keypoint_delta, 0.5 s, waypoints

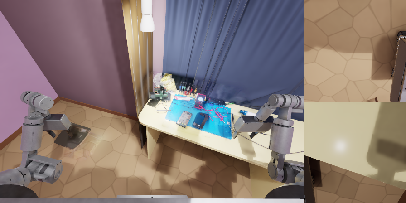R 537 697 408, 1 100 1, 100 -1 1, 96. L -533 691 411, 1 100 -3, 100 -1 -1, 96. Base. Camera 803, 0 71 71, 100 0 0

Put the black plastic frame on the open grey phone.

R499501504499499502499500498 L500500500 B502501504
